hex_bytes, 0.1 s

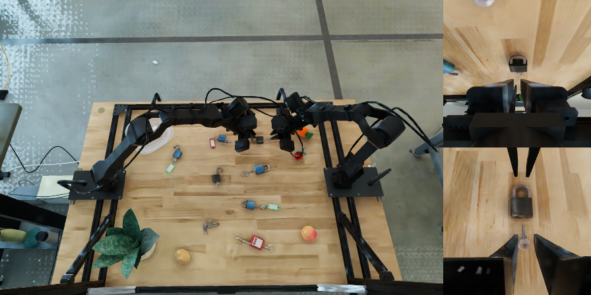R 212 999 515, -55 83 0, 0 0 100, 17. L 127 987 512, 71 70 -4, 5 0 100, 9. Camera 1037, -1 91 42, 100 1 0

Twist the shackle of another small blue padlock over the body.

8CF83481782D8A77CDFFF8EC8007308208D3838603
